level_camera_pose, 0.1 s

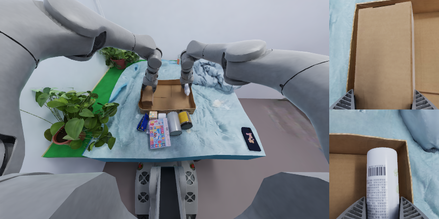R 202 563 670, 22 91 36, 97 -22 -4, 44. L -131 542 600, -25 93 28, 97 26 3, 79. Base. Head 0 54. Camera 648, 1 80 59, 100 -1 0
R551641418522591536597478496044 L467636400475593528597526503079 B500500500 E500500

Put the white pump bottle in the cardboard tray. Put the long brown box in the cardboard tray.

R550646417522591536598478496039 L467642399475593527597525503074
